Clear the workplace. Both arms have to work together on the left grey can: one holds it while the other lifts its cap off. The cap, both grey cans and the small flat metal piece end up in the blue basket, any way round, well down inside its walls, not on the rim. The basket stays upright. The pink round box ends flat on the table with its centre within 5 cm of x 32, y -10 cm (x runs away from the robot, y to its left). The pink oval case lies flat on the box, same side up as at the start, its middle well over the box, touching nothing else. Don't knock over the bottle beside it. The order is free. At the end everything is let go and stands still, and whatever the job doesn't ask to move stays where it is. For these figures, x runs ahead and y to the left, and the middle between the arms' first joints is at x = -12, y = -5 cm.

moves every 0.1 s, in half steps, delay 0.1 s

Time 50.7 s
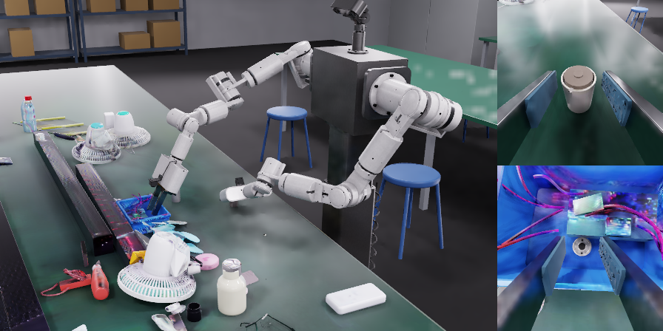C520 R416709711457587478451498587035e485630787 L485709746469544584594499535049e567665641

R500474500500500500515 L500474500500500500540
R500472500500500500507 L500472500499500502535
R500470500 L501474498500500500522
R500470500 L500472500499502502509
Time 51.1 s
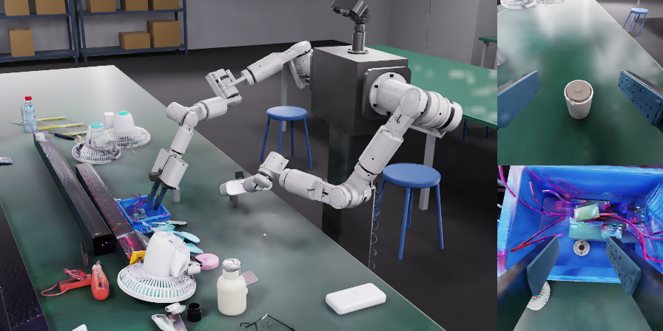C520 R416704711457588478451498587050e484628788 L485704746469545584594499535090e567665640

R497478501 L500480500
R498490499 L500490500
R500498500
hold
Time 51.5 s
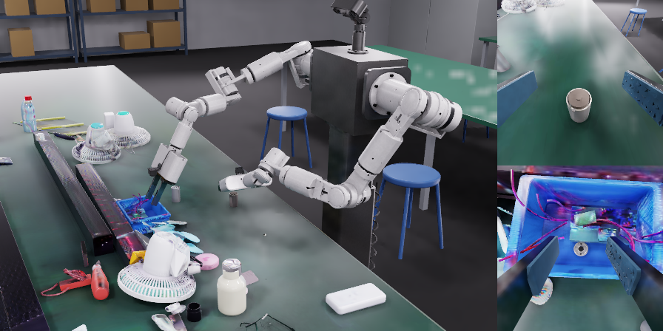C520 R416700711457587478451498587050e483626789 L485700746469545584594500534094e566665639

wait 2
L497508486497498497500e496498494
L485524448487496489500e487488476
L473540394475492480500e472474454
L458542342467486475500e463462431
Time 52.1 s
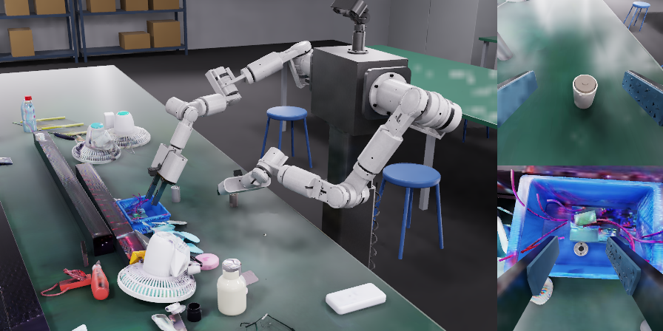C520 R416700711457587478451498587050e483626789 L484704739471552580593496536094e564662635

L448538294460476470500e460448417
L440516255454466468500e458434410
L442490234453458470500e461424409
L451462231456452473500e468418412
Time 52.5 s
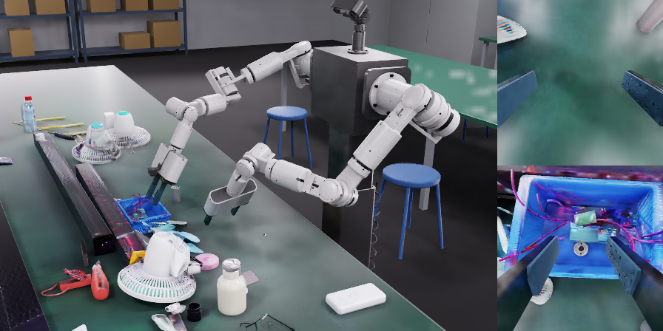C520 R416700711457587478451498587050e483626789 L473710694473579554582489557094e556651619

L465440245461450479500e476418419
L478430281468454484500e484426432
L489436332476462489500e490440452
L496458401487476495500e496464471
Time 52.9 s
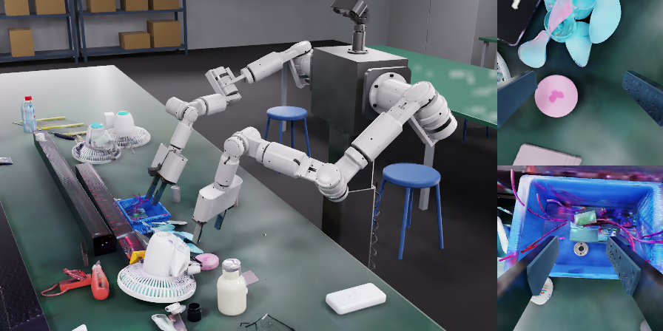C520 R416700711457587478451498587050e483626789 L467698645473594522556497583094e551636604

L499484461494492498500e500486489
L500498494
hold
hold
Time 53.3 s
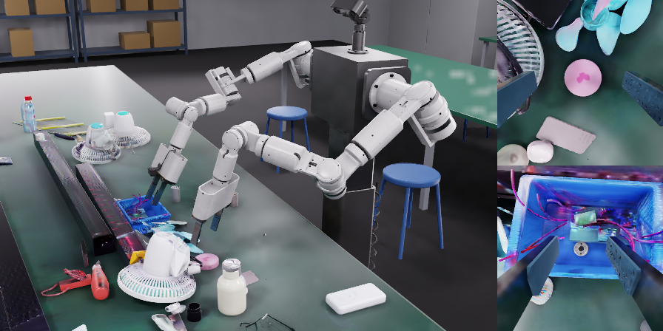C520 R416700711457587478451498587050e483626789 L467695635473595516550500587094e551632601

hold
L502512501
L502524501
L502528501
L501528503
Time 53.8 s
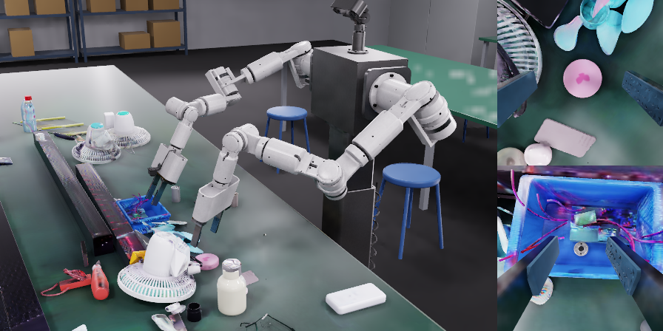C520 R416700711457587478451498587050e483626789 L467698636473595516550500587094e551634601

L501516503
L500516500
L500524500e506522513
L501528503e508526514
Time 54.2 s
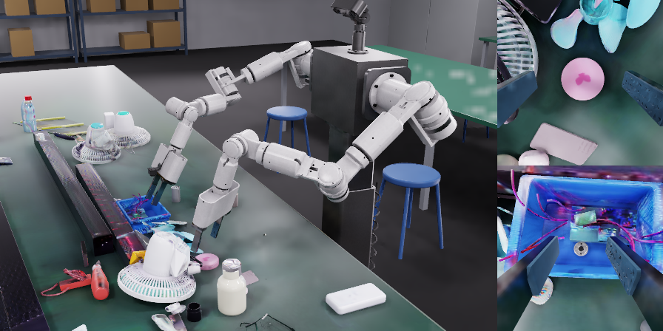C520 R416700711457587478451498587050e483626789 L466702636473595516550500587094e552636602

L503526503
L502522501
L502520501
L501518503
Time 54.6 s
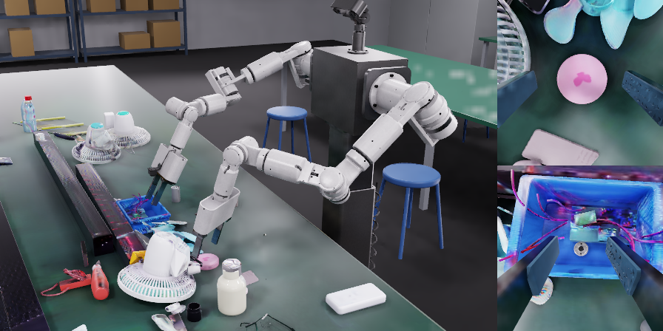C520 R416700711457587478451498587050e483626789 L467707636473595516550500587094e553639604

L501518503
L500516500
L500510500
L500510500
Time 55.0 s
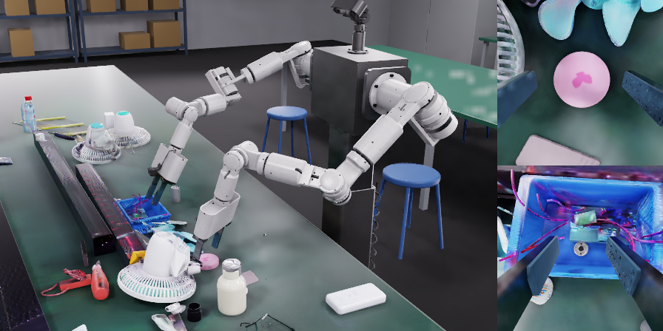C520 R416700711457587478451498587050e483626789 L467710636473595516550500587094e554641604

L502510501
L502510501
L499510502
L499508502
